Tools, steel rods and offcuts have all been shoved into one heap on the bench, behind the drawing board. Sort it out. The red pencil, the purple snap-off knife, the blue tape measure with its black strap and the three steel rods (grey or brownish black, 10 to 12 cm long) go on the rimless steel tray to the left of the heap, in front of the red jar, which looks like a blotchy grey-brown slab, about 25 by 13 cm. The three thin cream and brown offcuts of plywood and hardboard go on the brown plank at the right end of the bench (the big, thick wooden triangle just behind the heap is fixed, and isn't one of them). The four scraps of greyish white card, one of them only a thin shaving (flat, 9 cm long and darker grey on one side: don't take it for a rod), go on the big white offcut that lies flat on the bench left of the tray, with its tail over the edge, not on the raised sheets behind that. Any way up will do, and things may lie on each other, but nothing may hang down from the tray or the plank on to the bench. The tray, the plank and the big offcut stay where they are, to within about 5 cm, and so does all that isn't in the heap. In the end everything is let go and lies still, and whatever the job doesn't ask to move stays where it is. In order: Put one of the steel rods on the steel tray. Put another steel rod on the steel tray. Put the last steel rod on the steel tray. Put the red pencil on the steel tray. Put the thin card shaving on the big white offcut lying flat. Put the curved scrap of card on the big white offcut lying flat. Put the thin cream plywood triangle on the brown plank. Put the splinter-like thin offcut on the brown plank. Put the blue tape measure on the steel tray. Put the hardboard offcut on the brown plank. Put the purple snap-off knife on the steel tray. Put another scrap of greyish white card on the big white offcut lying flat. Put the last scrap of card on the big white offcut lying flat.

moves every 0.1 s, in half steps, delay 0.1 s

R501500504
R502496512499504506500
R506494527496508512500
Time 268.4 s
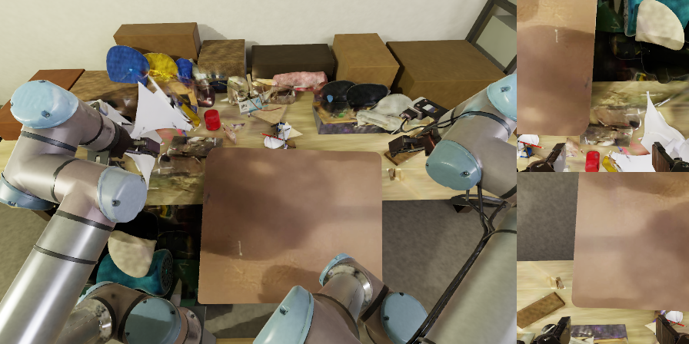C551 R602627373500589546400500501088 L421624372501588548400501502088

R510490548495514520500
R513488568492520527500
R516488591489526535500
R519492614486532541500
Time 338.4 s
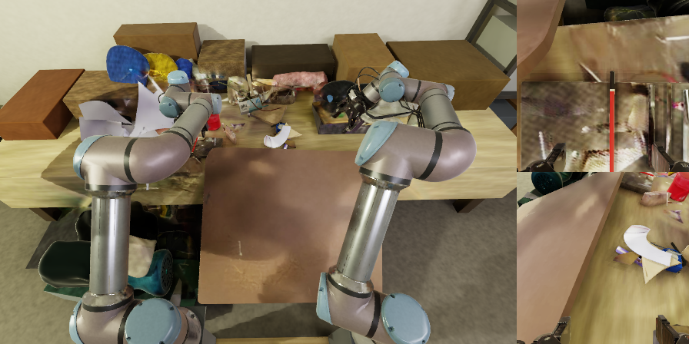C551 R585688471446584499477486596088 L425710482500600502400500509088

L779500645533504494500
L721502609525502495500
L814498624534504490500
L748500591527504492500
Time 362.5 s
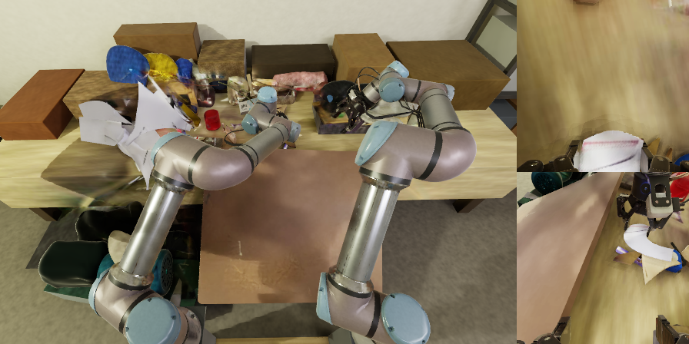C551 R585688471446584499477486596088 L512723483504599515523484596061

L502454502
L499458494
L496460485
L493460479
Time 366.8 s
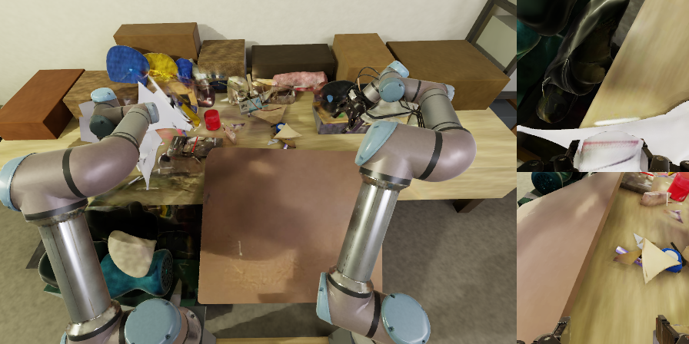C551 R585688471446584499477486596088 L360710448501600494454506588061

L494500497
L496500497
hold
L498512500
L498524500
L498536500
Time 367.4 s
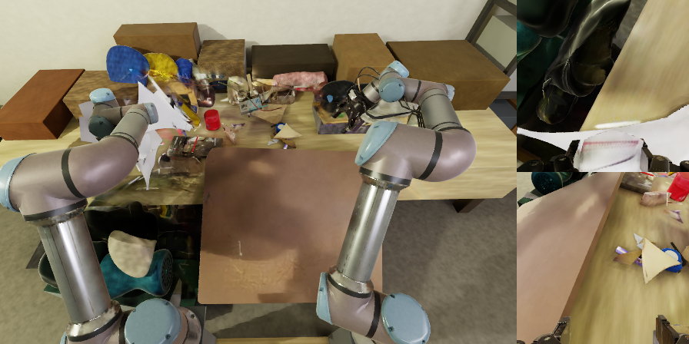C551 R585688471446584499477486596088 L360710448501600494454506588061

L498546500
L498544498
L498546498
L498546498
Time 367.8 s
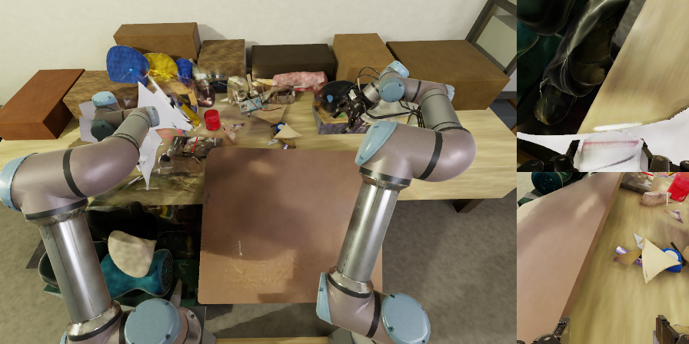C551 R585688471446584499477486596088 L360714448501600494454506588061

L498550498
L498550498
L498546498
L498540500
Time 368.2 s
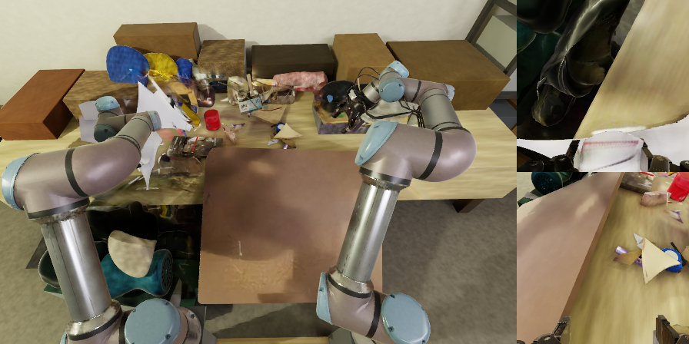C551 R585688471446584499477486596088 L360719448501600494454506588061

L498536500
L498530500
L498524498
L498518498498500500514
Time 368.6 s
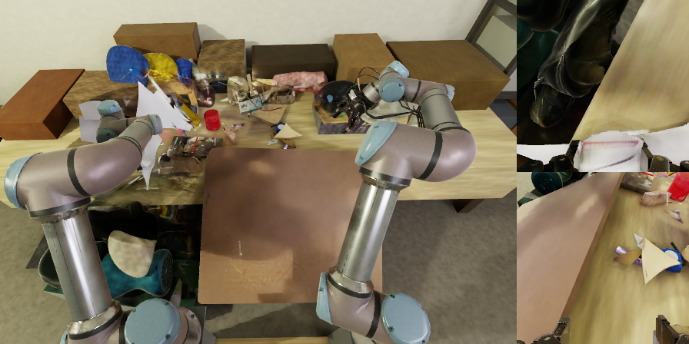C551 R585688471446584499477486596088 L360723448501600494454506588061

L498512498498500500511
L498510498500500500511
L498506498500500500511
L498506500500500500511
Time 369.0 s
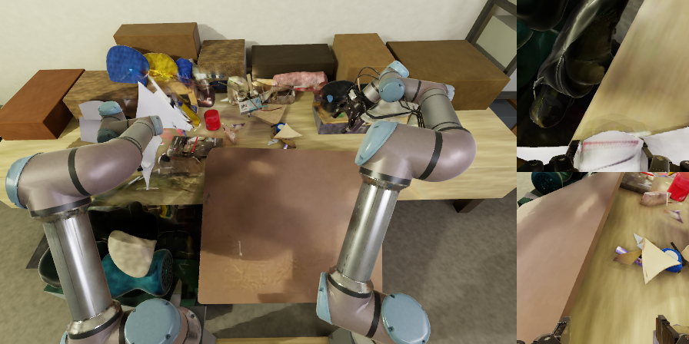C551 R585688471446584499477486596088 L360724448501600494454506588067

L498504500
hold
hold
hold
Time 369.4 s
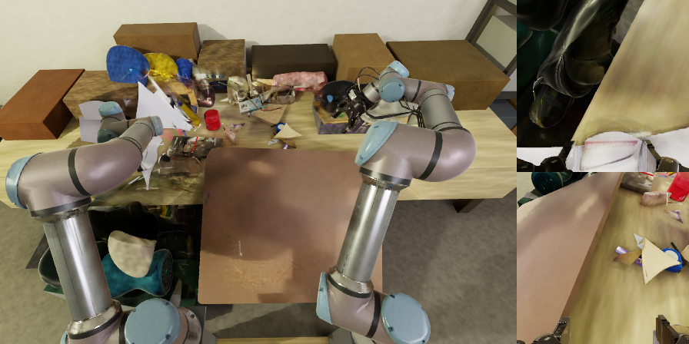C551 R585688471446584499477486596088 L360725448501600494454506588072

hold
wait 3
L500490500
L500476500
L500464500
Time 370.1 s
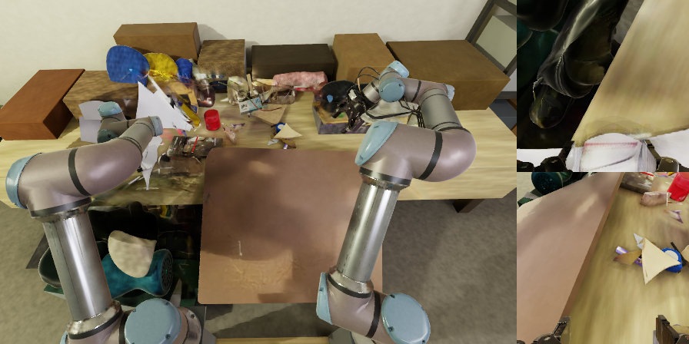C551 R585688471446584499477486596088 L359725447501600494454506588072

L500454500500500500516
L500446500500500500516
L500448500500500500516
L500458500500500500516
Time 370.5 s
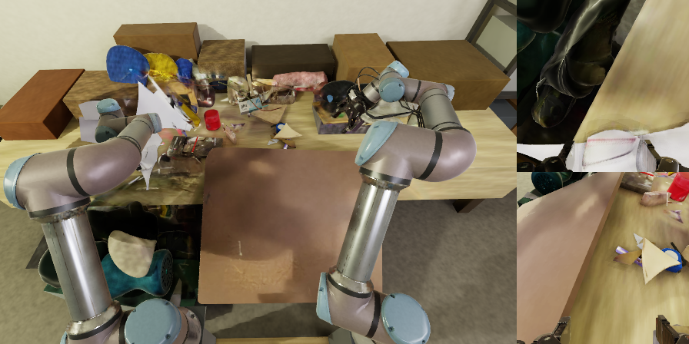C551 R585688471446584499477486596088 L359721447501600493454507588076

L500470500502500500508
L502480502
L502486502
L502490502
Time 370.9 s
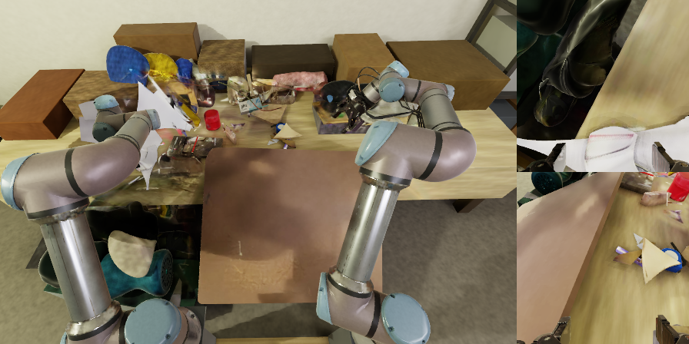C551 R585688471446584499477486596088 L359717447501600493454506588088

L502494500
L502494500
L502496500
hold
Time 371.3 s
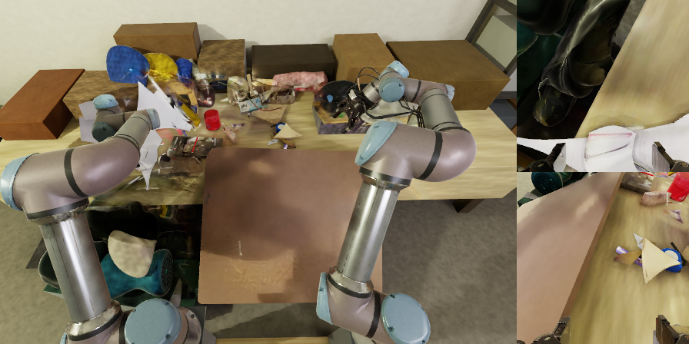C551 R585688471446584499477486596088 L359717447501600494454506588088

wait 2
R495506503497500495500
R480518513492502487500
R460538527486502472500
R433560543478506455500
R411574560476510438500
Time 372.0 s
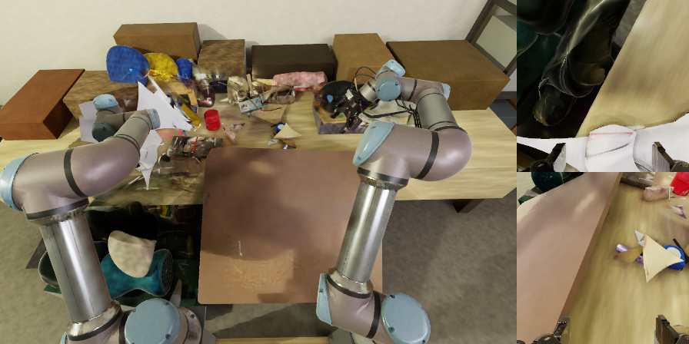C551 R583690472450586497477490597088 L359716447501600494454506588088

R389582574480514423500
R369580585488520414500
R357572589498524409500
R349558588508528412500
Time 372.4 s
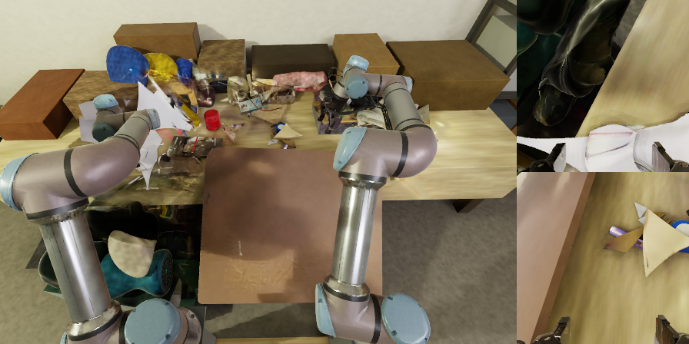C551 R571700480477597490481505598088 L359716447501600494454506588088

R352542581517528420500
R365528568521526432500
R392516550521520450500
R427510532517512468500
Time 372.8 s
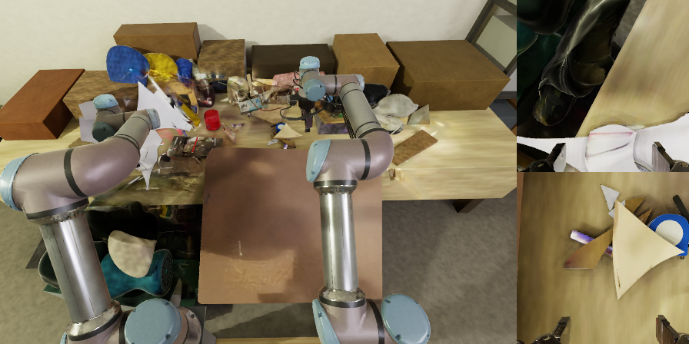C551 R554706490510599495494505600088 L359716447501600494454506588088

R455504518511508481500
R477504509505504491500
R489502505
R494502503
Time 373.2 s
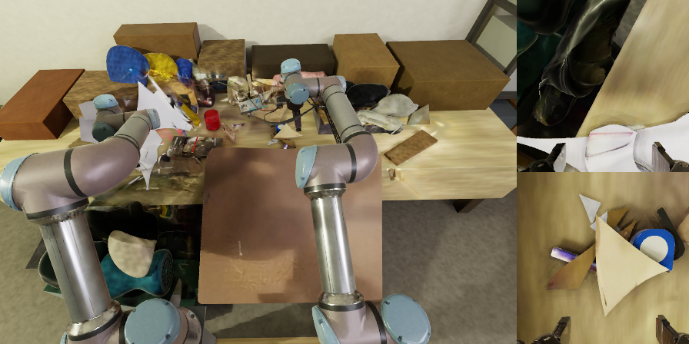C551 R547706493520598500499500600088 L359716447501600494454506588088

hold
hold
hold
hold
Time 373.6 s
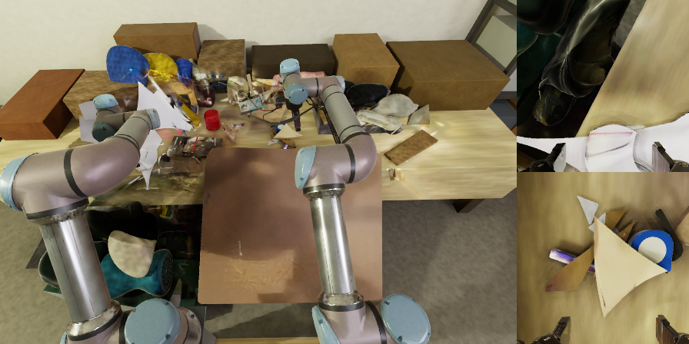C551 R547706493520598500499500600088 L359716447501600494454506588088

hold
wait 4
R502508498507510509472
R504516499514522518472
R506522497521534527472
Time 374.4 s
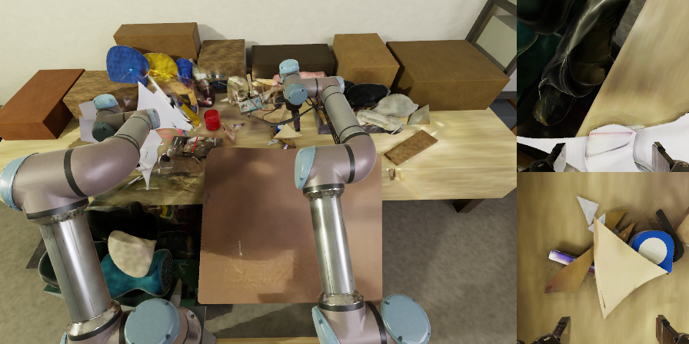C551 R546707493520598500500500600088 L359716447501600494454506588088

R510522499526542534490
R510526497527546536485
R510528497529546538500
R508532499522536529500
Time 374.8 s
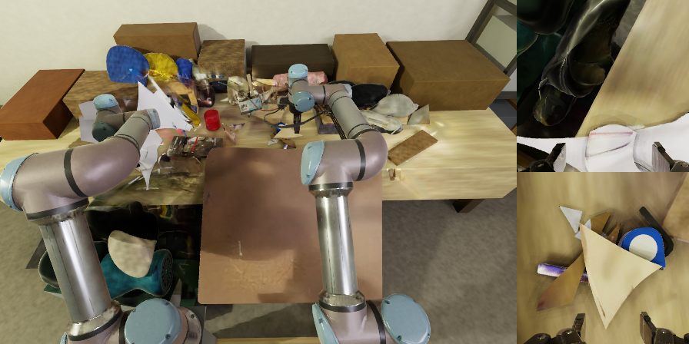C551 R547711493508599507516491598060 L359716447501600494454506588088

R506536501515524520500
R504538501508514513500
R504540503505506507500
R504534503
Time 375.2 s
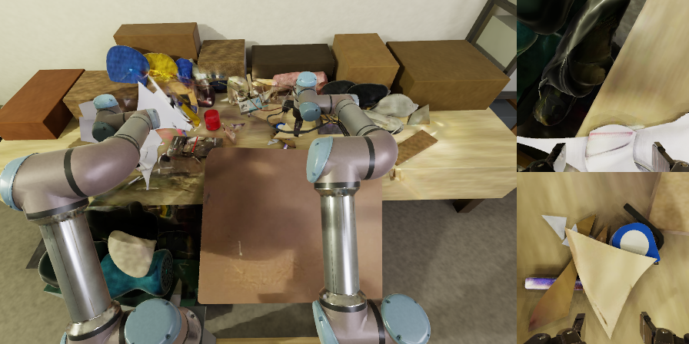C551 R548715493500599514529486595060 L359716447501600494454506588088

R504532503
R502532502
R502526502
R502522502
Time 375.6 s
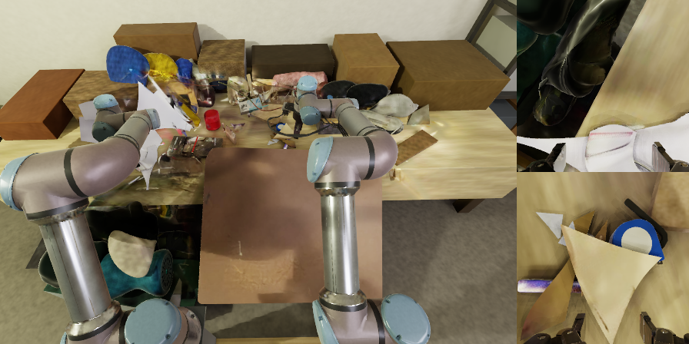C551 R548719493499599515529486594060 L359716447501600494454506588088

R502518500
R502514500
R502510500
R502506500
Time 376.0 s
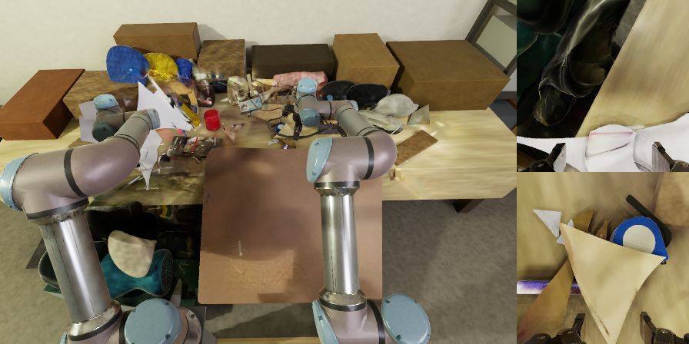C551 R548721494499599515529486594060 L359716447501600494454506588088

R502504500500502500460
R502502500500502500460
R502502500500502500460
hold
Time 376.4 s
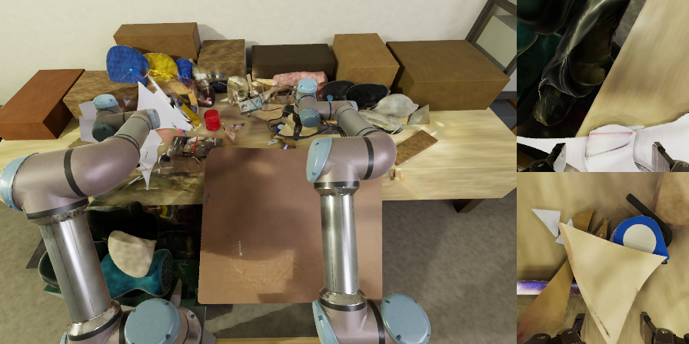C551 R548722494499599515530486594053 L359716447501600494454506588088

R502502500500500500460
R502502500500500500460
R502500500500500500460
R502500500500500500460
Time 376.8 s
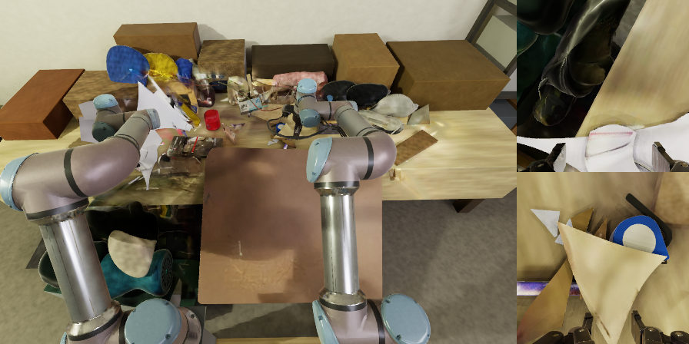C551 R548722494499599515530486594042 L359716447501600494454506588088

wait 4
R500488498
R500476498
R500464498
R500452500
R500444502
R500442502
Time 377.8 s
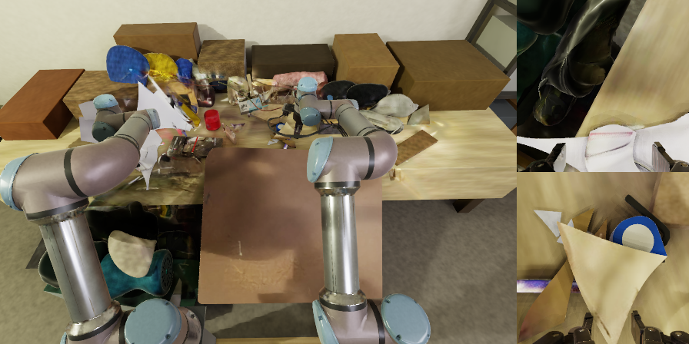C551 R548719493499599515530486594042 L359716447501600494454506588088

R500446502
R500458502
R500468502
R498478502
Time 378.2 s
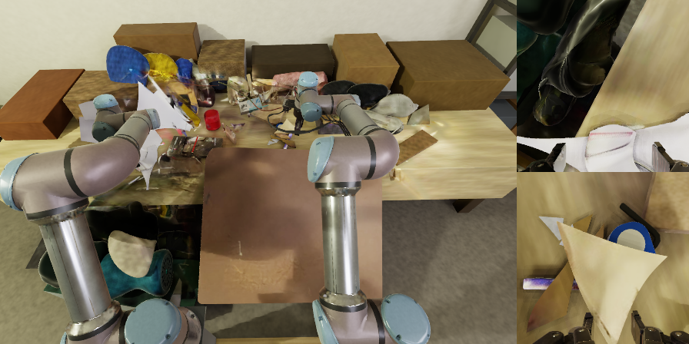C551 R548714493499599515530486594042 L359716447501600494454506588088

R498484502
R498488502
R498490502
R498492502
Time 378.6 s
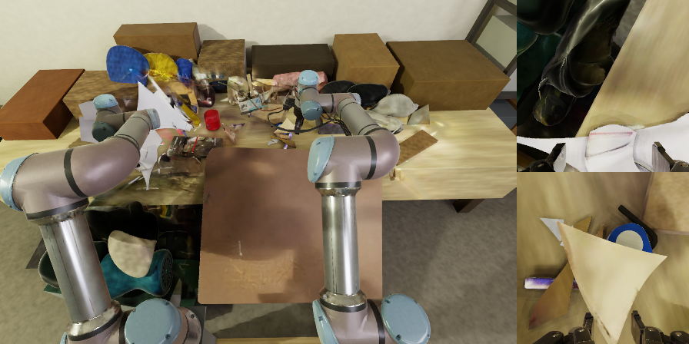C551 R548713494499599515530486594042 L359716447501600494454506588088

R498494502
hold
hold
hold
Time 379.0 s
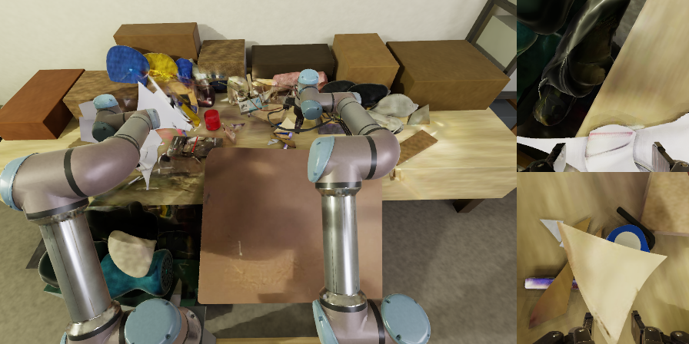C551 R548712494499599515530486594042 L359716447501600494454506588088

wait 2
R522486503
R583444513
R669380521498500498490
R762312520497502495490
R730334513
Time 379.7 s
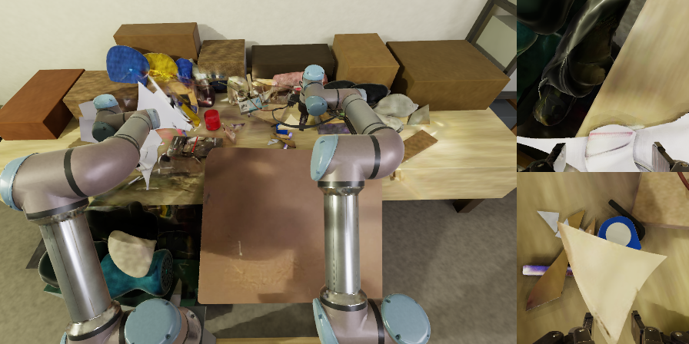C551 R556706495499599515530486594042 L359716447501600494454506588088

R675374506
R712346485496502497490
R758310461496504497490
R723336462
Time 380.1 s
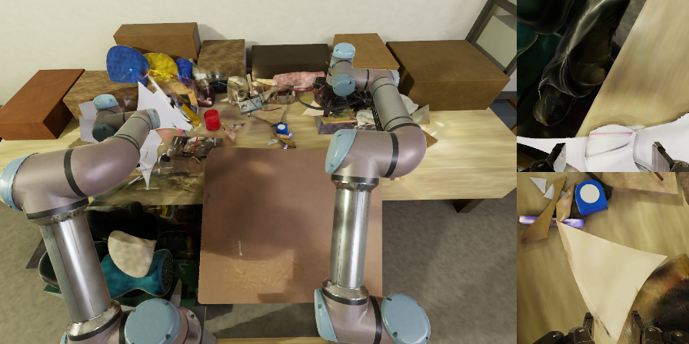C551 R582687496501599514530487594042 L359716447501600494454506588088

R670374467
R679364448498502498490
R683358434
R651382442
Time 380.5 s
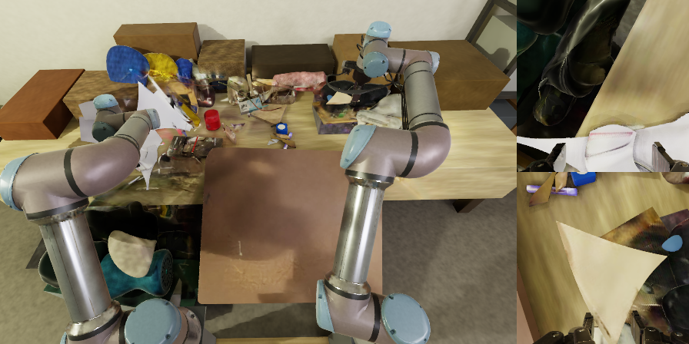C551 R607668492502599513531487594042 L359716447501600494454506588088

R629398445498502500490
R584434461
R550460475
R528478486
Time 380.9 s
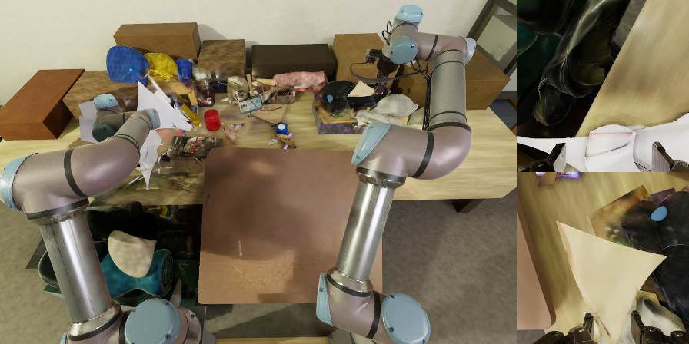C551 R623655485502599512532488594042 L359716447501600494454506588088

R515490494
R508496497
R504498499
hold
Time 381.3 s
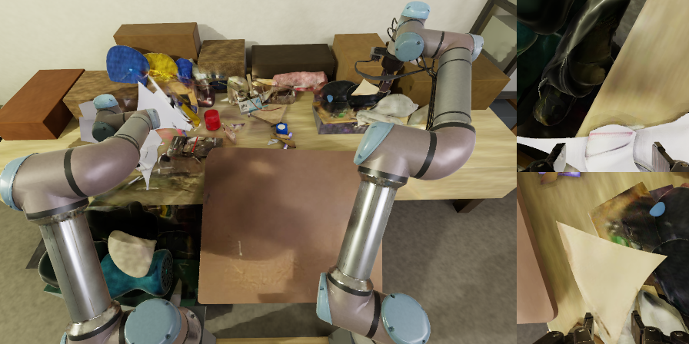C551 R625653484502599512532488594042 L359716447501600494454506588088

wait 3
R550524503
R669582505496500497490
R820662489494502497490
R798654488494502497490
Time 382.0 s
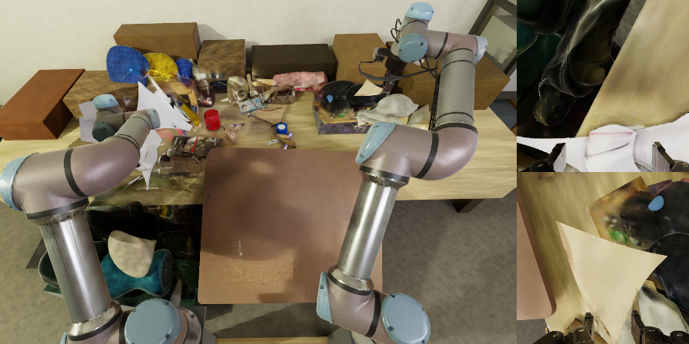C551 R632656484503599512532488594042 L359716447501600494454506588088

R736624486
R797660454496502497490
R728624459
R679598464
